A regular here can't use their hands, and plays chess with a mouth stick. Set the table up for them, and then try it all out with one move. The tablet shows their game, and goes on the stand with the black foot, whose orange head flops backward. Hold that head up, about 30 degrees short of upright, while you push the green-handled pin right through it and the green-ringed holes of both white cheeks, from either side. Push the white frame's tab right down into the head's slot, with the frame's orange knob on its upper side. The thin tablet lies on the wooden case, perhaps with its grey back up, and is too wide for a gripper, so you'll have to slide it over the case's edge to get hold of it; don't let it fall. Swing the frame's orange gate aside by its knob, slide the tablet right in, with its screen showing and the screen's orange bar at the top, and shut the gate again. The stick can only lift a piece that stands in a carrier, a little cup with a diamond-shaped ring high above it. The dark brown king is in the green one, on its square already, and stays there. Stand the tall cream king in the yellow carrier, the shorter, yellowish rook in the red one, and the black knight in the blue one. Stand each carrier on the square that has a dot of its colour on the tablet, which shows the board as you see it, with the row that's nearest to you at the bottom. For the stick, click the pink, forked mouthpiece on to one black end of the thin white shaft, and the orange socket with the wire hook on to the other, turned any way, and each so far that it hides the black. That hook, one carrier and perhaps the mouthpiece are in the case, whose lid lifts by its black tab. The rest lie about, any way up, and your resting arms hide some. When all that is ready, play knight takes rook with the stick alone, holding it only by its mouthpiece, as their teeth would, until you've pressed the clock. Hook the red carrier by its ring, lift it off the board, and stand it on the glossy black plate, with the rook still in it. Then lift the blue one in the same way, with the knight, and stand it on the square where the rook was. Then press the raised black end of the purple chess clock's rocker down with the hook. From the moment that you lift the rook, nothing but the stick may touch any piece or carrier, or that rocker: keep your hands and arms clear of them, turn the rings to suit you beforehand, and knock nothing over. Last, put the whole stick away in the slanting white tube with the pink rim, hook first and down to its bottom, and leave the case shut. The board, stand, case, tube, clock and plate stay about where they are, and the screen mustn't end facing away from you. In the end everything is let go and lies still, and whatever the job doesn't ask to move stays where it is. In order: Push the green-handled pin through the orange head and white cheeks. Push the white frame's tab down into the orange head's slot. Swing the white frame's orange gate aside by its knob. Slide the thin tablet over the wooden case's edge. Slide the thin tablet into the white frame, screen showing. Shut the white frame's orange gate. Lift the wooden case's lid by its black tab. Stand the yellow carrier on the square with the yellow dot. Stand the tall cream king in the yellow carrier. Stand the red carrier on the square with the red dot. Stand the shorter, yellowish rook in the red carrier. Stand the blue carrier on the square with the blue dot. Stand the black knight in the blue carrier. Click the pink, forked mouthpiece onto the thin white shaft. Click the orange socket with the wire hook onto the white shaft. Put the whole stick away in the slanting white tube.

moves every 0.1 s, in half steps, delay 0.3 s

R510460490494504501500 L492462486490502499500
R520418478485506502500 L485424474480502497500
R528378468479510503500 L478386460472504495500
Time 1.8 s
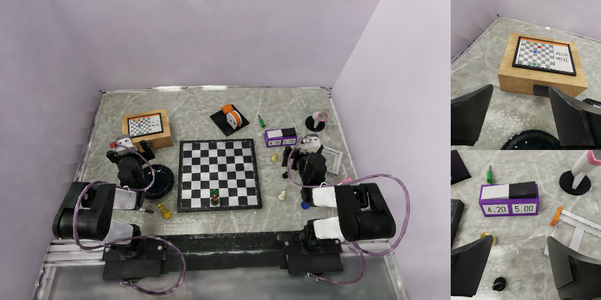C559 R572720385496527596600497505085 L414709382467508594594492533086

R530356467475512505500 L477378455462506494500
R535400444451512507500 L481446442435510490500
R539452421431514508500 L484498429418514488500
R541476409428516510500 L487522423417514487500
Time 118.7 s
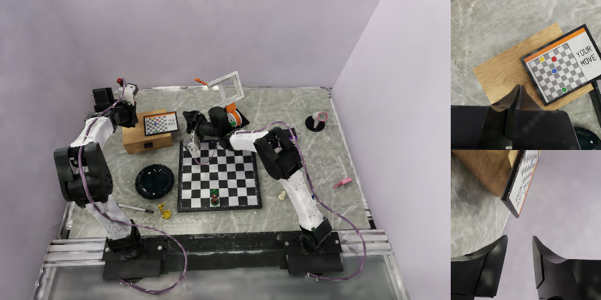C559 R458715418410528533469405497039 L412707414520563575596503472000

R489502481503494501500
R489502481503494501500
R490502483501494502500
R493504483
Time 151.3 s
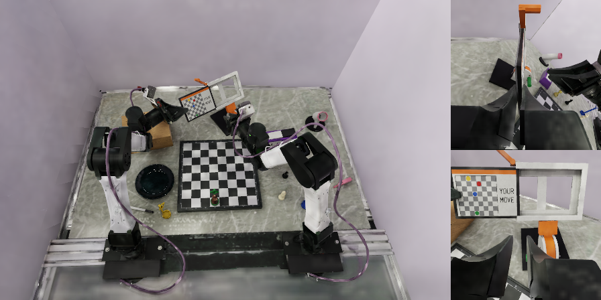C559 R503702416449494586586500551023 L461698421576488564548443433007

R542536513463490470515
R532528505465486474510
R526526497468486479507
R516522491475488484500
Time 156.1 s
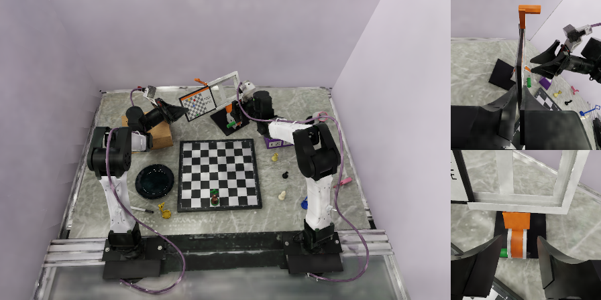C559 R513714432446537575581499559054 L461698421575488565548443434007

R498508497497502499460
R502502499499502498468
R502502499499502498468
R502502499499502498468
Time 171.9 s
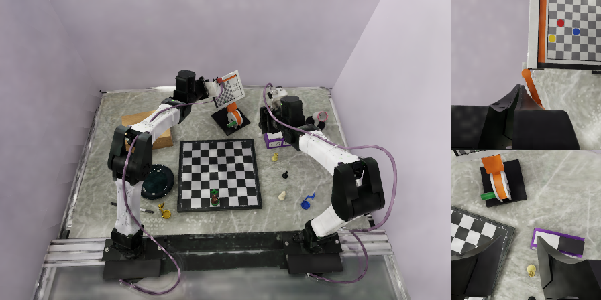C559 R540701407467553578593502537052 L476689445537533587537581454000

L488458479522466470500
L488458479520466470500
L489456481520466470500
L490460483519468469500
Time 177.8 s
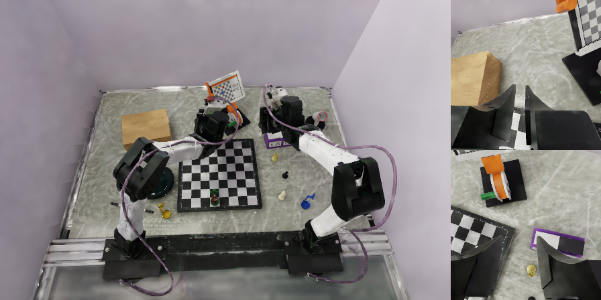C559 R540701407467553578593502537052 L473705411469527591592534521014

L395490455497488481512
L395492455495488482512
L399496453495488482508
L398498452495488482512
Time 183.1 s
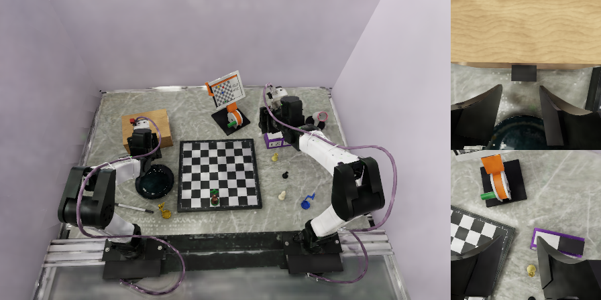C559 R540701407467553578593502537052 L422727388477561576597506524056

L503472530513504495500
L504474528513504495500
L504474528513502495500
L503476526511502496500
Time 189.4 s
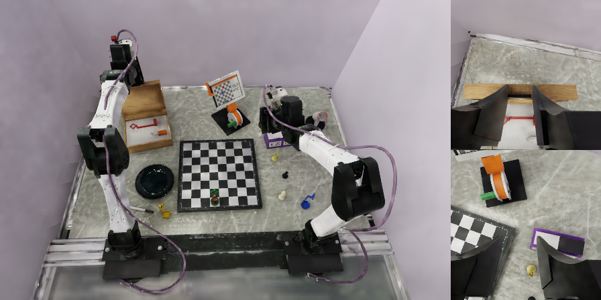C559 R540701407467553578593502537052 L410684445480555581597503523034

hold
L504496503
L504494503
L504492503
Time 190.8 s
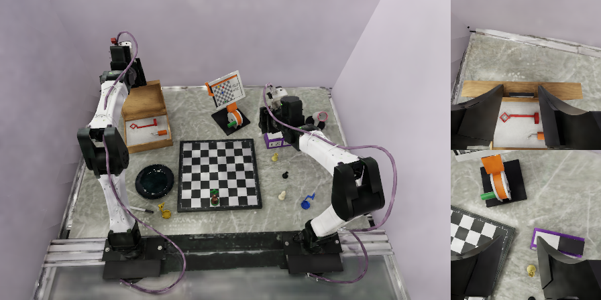C559 R540701407467553578593502537052 L410686444479557579597503523052

L501494502
L500494500
L500494500
L500496500
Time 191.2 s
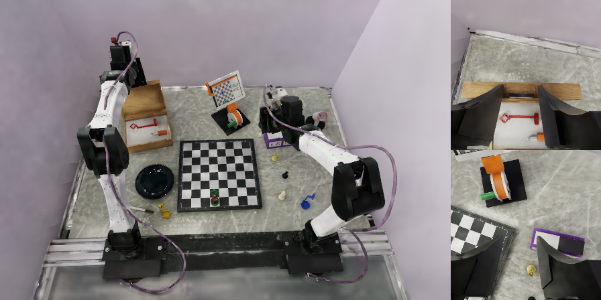C559 R540701407467553578593502537052 L410686445480557580597503523052

L500496500
L500496500
L500496500
L500496500
L500496500
L500496500
L508484489
L515472478
L516462466
L513454454
L518460430
L522474412
L523512405493500499500
L520532413495498498500
L514544430
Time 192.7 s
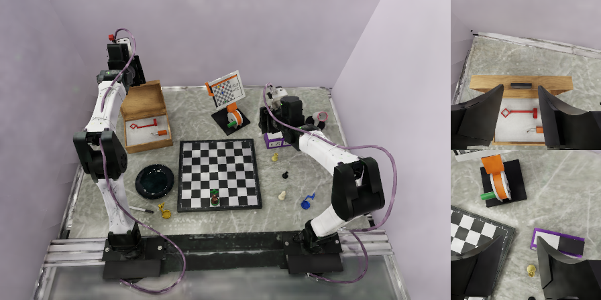C559 R540701407467553578593502537052 L411680439480555581597502522052

L512554436497496499500
L513552438
L513546440502494499500
L512540439503494498500
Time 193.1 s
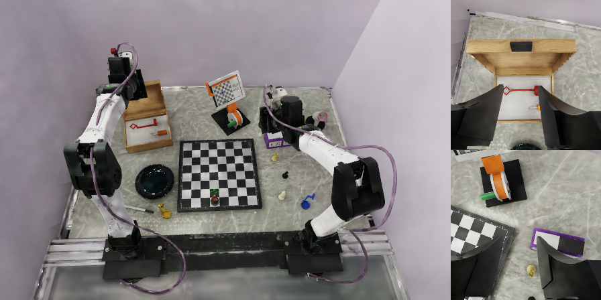C559 R540701407467553578593502537052 L415684425482560578598503520052

L510538440503494498500
L510542440502492499500
L511548437502492499500
L512548439500492500500
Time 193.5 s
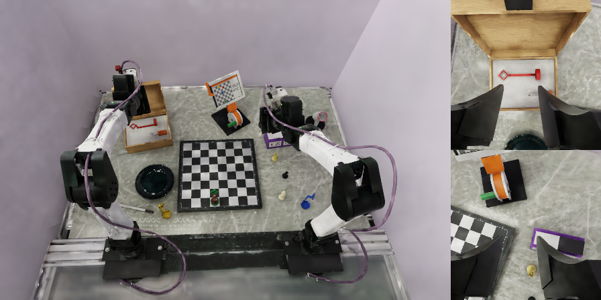C559 R540701407467553578593502537052 L417693414483562577598503520052

L507548439500494500500
L504532457502494499500
L501526465502492499500
L502524471502492499500
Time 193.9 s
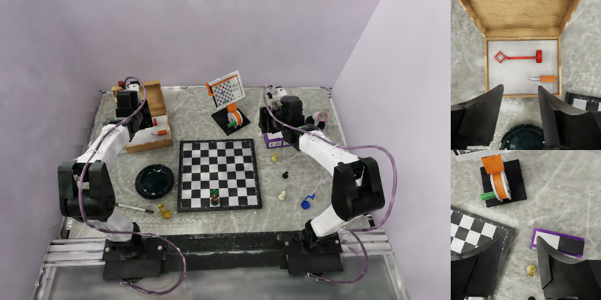C559 R540701407467553578593502537052 L419701404483563576598502520052

L503528469500494500500
L502530467498494501500
L501524472498494501500
L501520477498494501500
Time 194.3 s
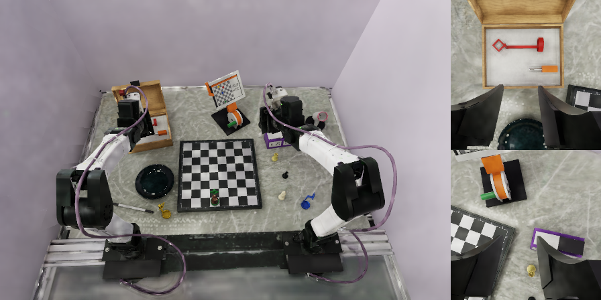C559 R540701407467553578593502537052 L420705399484563576598502520052

L499520478498492501500
L498522476498492501500
L498522476498492501500
L497520479498494501500
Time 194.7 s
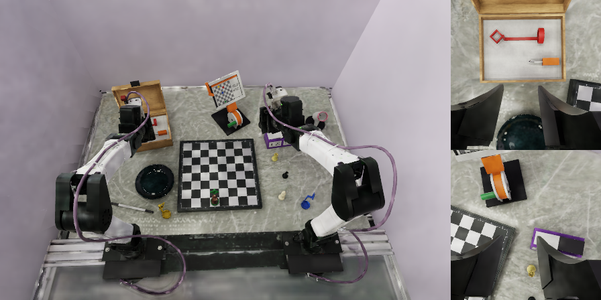C559 R540701407467553578593502537052 L421707395484563576598502520052

L497514483498494501500
L496512489498494501500
L496512489498494501500
L496512489498494501500
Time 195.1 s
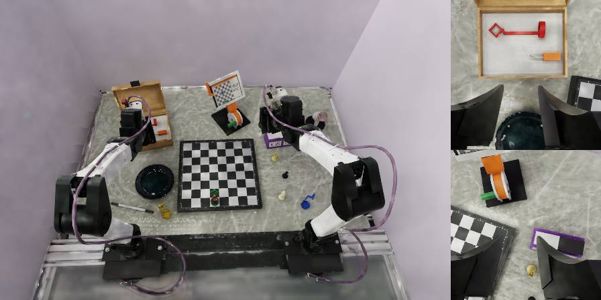C559 R540701407467553578593502537052 L422709393484564575598502520052

L496512489498494501500
L497510490498494501500
L497506495
hold
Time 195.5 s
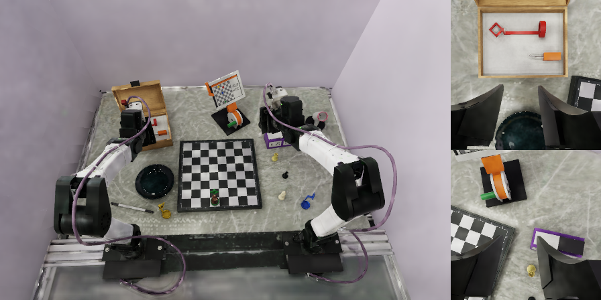C559 R540701407467553578593502537052 L422709393483563575598502521052

hold
hold
hold
hold
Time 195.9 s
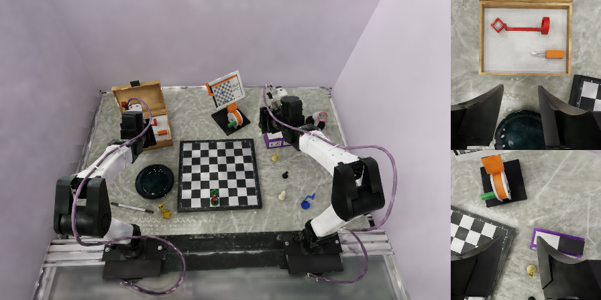C559 R540701407467553578593502537052 L421711392481564575597502523052

L510498472496510500500
L518494442491520500500
L527492421487528501500
L534494408482534501495
L539508401476538502495
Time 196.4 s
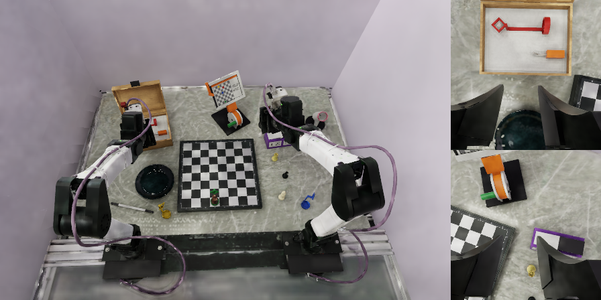C559 R540701407467553578593502537052 L421710391481563575597502523052

L538522395471538502500
L539526389470540503493
L538522387470542503494
L539522389470540503495
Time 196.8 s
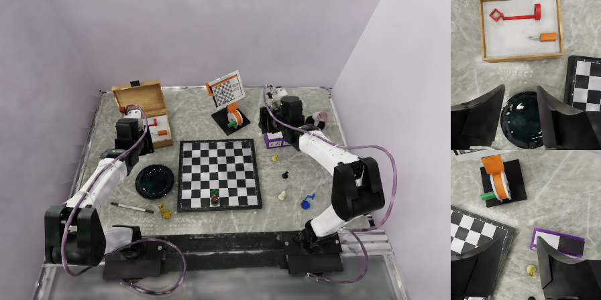C559 R540701407467553578593502537052 L424705380489563577599503513048

L538522387467540502493
L539524385465540503494
L536526384465540503495
L535524382466540505493
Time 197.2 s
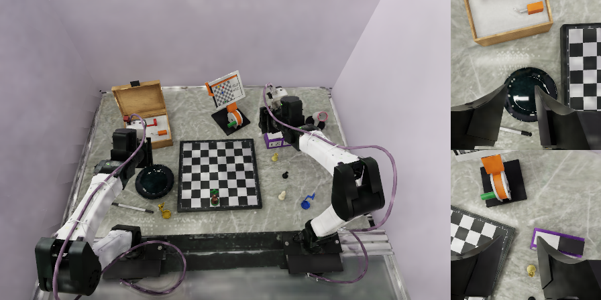C559 R540701407467553578593502537052 L429703367499567574600504497041

L534524380466540505494
L534524380466540505495
L532522380464538506494
L530518381467536507495
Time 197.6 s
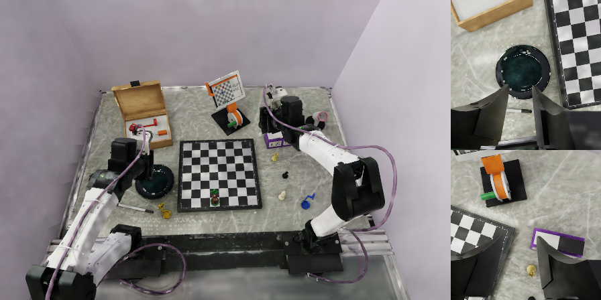C559 R540701407467553578593502537052 L433702354509572569598505482032

L526514387467534507500
L518508412473526506500
L509504426476518506500
L508496436480514504500
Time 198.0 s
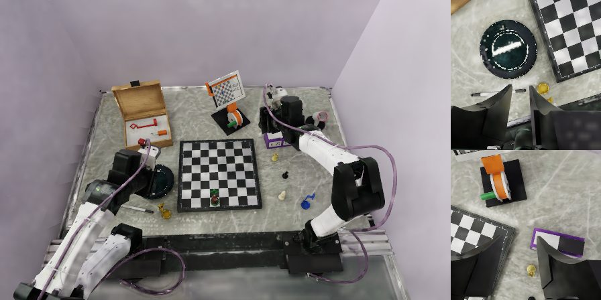C559 R540701407467553578593502537052 L439702340519578560593505464025

L508494441481512503500
L506490449484510504500
L501492456487506505500
L500492463487504505500
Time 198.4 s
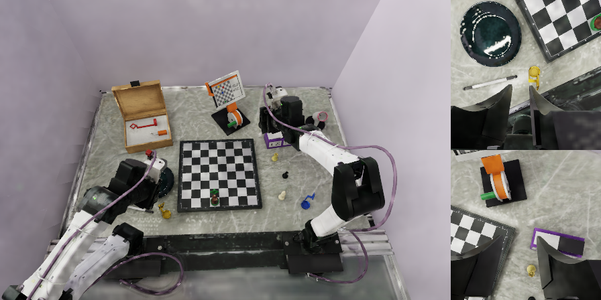C559 R540701407467553578593502537052 L442703330525581553588504453025

L498492467489502504500
L495490471489502504500
L498490471490502503500
L496490472491502505500
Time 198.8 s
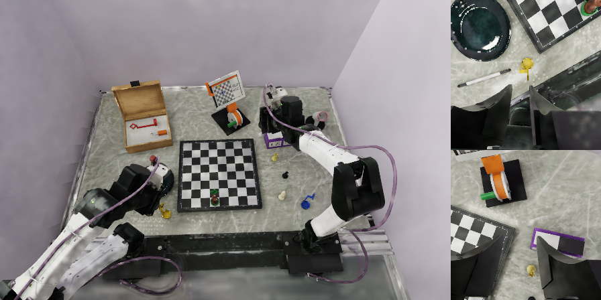C559 R540701407467553578593502537052 L444703325527583548585503448025

L496490477491502505500
L493490483491500505500
L491490489493498504500
L492492490493498504500
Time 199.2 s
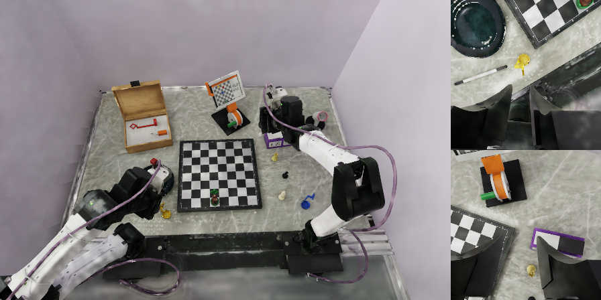C559 R540701407467553578593502537052 L445703322528584546584502446025

L492492490493498504500
L493492492493498504500
L494494494495500503500
L497498495496500505500
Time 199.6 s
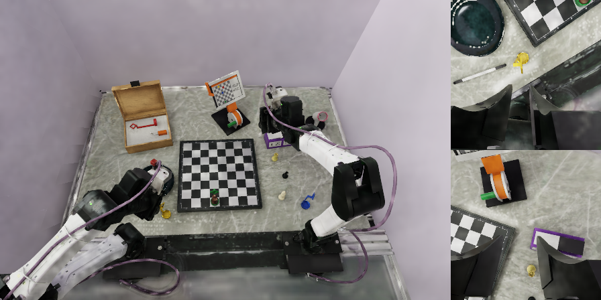C559 R540701407467553578593502537052 L445702321528584546584502446025

L497502495
hold
hold
hold
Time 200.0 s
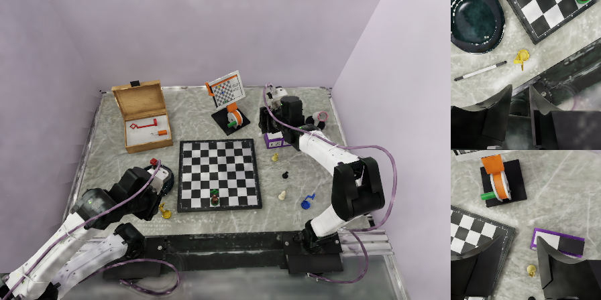C559 R540701407467553578593502537052 L444701320527586544584502446025

hold
hold
L510518513502496499500
L516532521500490500500
L520544528500488500500
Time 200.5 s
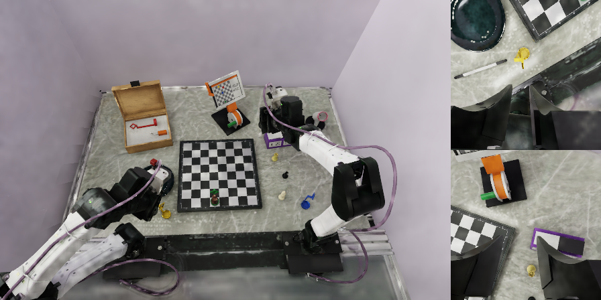C559 R540701407467553578593502537052 L444702320526586544584502446025

L518542524500490500500
L514540524502492499500
L514534524505494497500
L511536524503496498500
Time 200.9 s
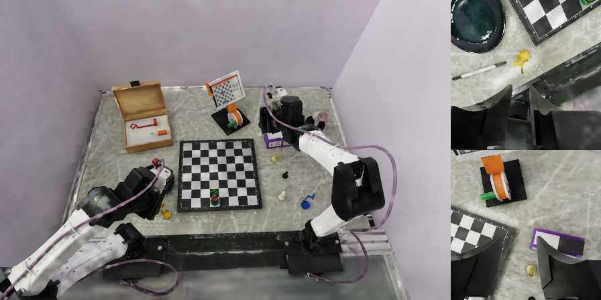C559 R540701407467553578593502537052 L445704322523587544586502449025

L508532518
L507528517
L506528515
L506530515
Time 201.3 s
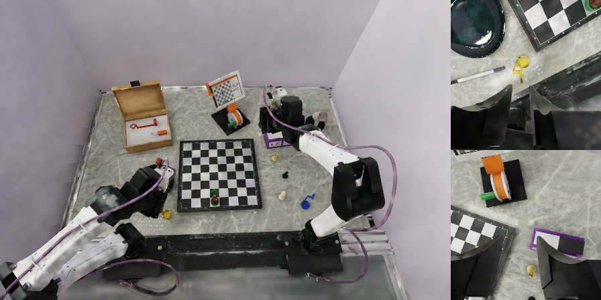C559 R540701407467553578593502537052 L446708324523586545587502451025

L503532514
L503532514
L502526512
L502522508
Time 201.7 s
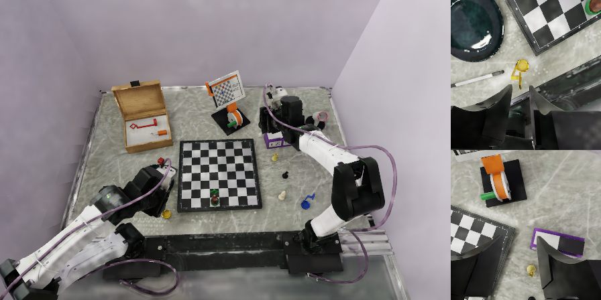C559 R540701407467553578593502537052 L447710325523586545587502451025

L501518506
L500518504
L499518503
L497518502
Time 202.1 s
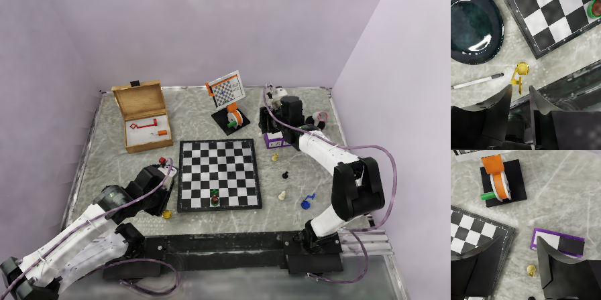C559 R540701407467553578593502537052 L448711326523586546588502452025

L497516502498500501475
L499508503500500500475
L503502501501502497485
hold
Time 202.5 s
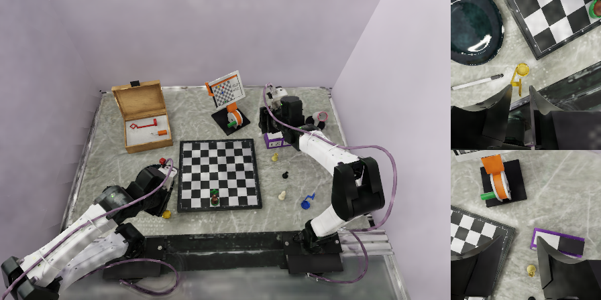C559 R540701407467553578593502537052 L448713327522586546588503452021

hold
hold
hold
hold
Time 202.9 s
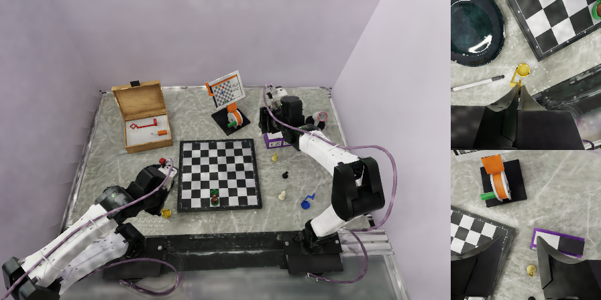C559 R540701407467553578593502537052 L448713327522586546588503452003

hold
hold
hold
L502486499
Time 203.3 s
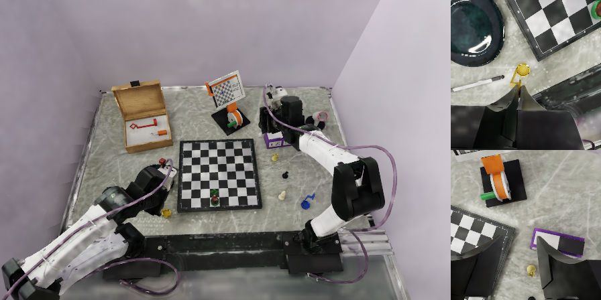C559 R540701407467553578593502537052 L448713327523586546588503452003

L500472500
L504444507498502501499
L508414514498506501499
L521418541497518504499
L527442561495528507499
L525474557492532511499
L531482565494540510499
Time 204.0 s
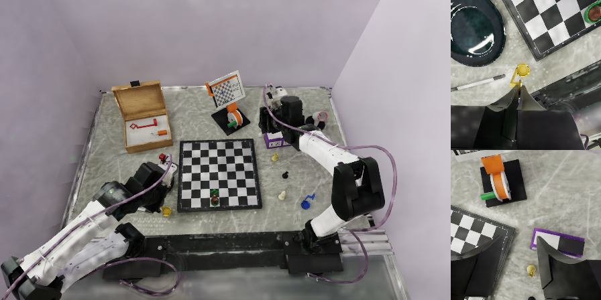C559 R540701407467553578593502537052 L449707329524586546587502451003

L543474577501544502499
L545462580507542496499
L549464589507542496499
L551468588505544497499
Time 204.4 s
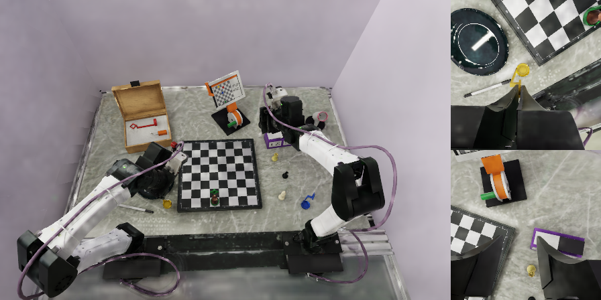C559 R540701407467553578593502537052 L452706337522592534580503440003

L548470583505542497499
L548470586504542495499
L548470586506544494499
L546468579504542495499
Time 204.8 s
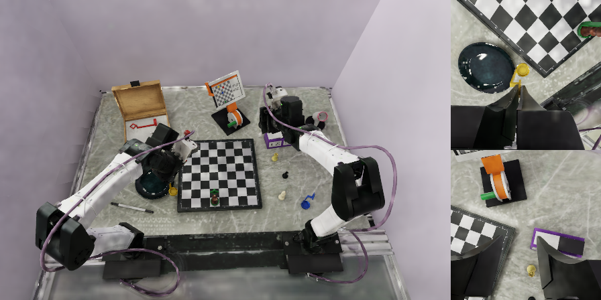C559 R540701407467553578593502537052 L457704349527592528568502427003

L545472578503542494499
L545474573502544495499
L541476569499542494499
L541476569499542494499
